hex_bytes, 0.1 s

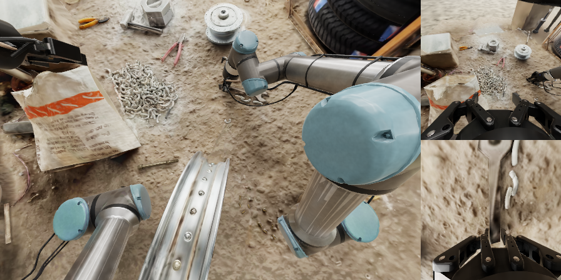R 51 716 479, -17 98 13, -26 9 -96, 34. L -344 308 280, 1 87 50, 100 -1 1, 88. Camera 734, -3 96 27, 100 3 0

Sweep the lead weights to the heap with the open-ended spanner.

7FB7FE7E780C7FC7FFFE9800800800800800800000
